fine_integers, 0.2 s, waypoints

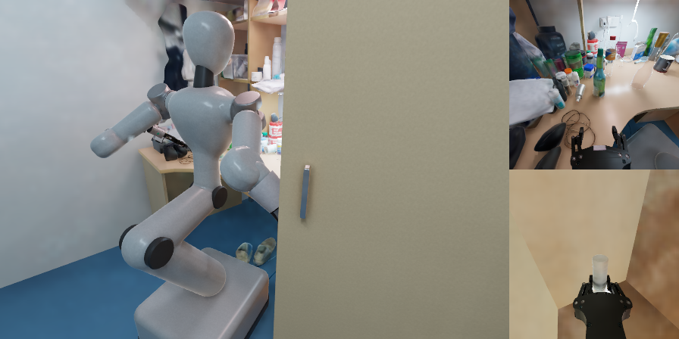R -34 -785 267, 69 -72 -8, -72 -70 -2, 32. L 261 412 313, 73 -36 -58, -44 -90 -1, 69. Camera -796 -711 769, 79 47 -39, 51 -86 0
-3444,-78545,26663,18276,-7947,17007,3208,26130,41177,31267,25566,-5985,13186,6939

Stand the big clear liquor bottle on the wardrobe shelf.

-3162,-78753,25866,18566,-7449,17025,0,26130,41177,31267,25566,-5985,13186,6940
